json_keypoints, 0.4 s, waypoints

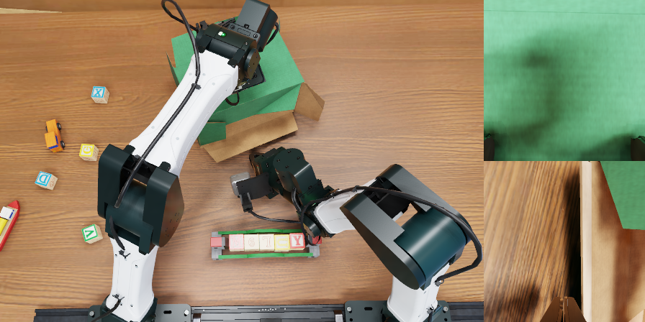R 342 17 27, 65 53 -55, 54 18 82, 0. L 461 70 161, 39 14 -91, 37 -93 2, 77. Camera 37 37 882, 33 1 -94, -2 -100 -1
{"right": {"points": [264.2, -46.0, 93.1, 336.9, 15.3, 19.2, 347.7, 19.0, 35.6]}, "left": {"points": [414.6, 53.9, 269.8, 479.6, 25.4, 161.7, 443.4, 114.9, 159.4]}}

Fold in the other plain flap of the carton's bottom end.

{"right": {"points": [291.6, -36.0, 85.9, 361.5, 26.2, 10.2, 372.7, 30.1, 26.4]}, "left": {"points": [416.7, 54.6, 256.8, 476.9, 24.7, 146.2, 441.2, 115.3, 145.1]}}
